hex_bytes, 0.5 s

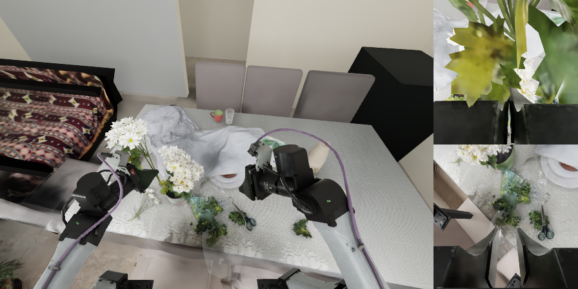R 96 515 295, -59 59 55, 78 25 58, 23. L -217 542 369, 54 7 84, 81 -32 -49, 0. Camera 893, 1 73 68, 100 -1 0

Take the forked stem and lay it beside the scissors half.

8E95BB93F9938F671FBFA74BAED8E663C6ED767FFF
